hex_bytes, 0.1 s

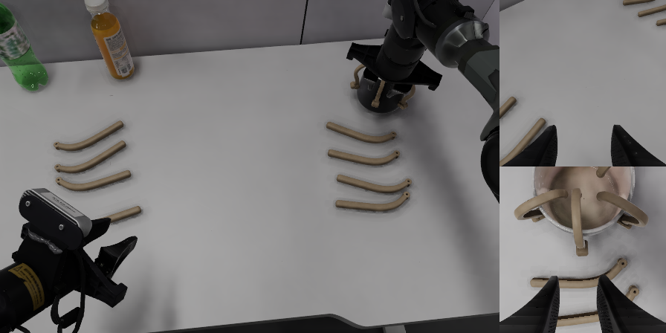R 228 588 487, 5 97 25, 91 6 -42, 26. L -174 536 196, 41 63 65, 83 4 -56, 38. Camera 714, 0 87 49, 100 0 0

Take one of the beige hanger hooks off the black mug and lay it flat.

80B8037FD800800800BCE7FB7FF8028008008009ED
